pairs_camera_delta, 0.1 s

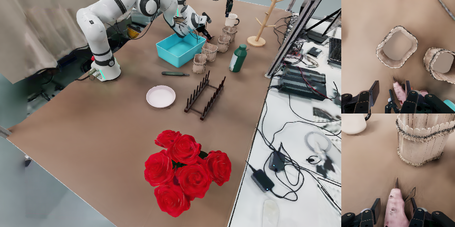R 334 -673 1408, 68 25 69, 28 78 -56, 51. L 437 -775 1253, 2 58 81, -14 81 -57, 46. Camera 776, -2 -58 -81

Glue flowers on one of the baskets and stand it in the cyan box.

R: position x=+0 y=+1 z=+2 rotation rx=+0.1 ry=+0.1 rz=+0.1 grip=+1 | L: position x=+0 y=+0 z=+0 grip=+1
